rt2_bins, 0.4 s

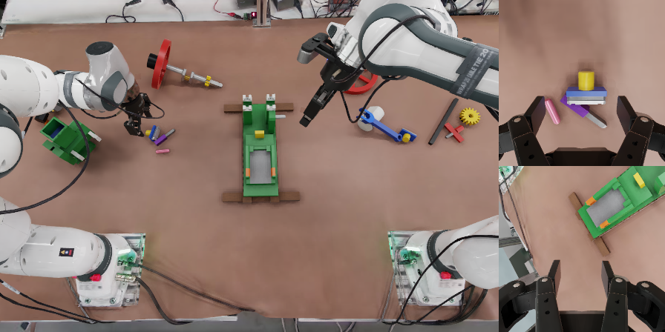R 309 -105 376, -31 36 -88, 74 -50 -46, 46. L 451 427 73, -14 -1 -99, 97 -20 -14, 78. Camera -47 30 1042, 33 2 -94, -1 -100 -3

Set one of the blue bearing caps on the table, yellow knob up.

0 126 130 123 128 128 128 121 128 128 128 128 128 128 27
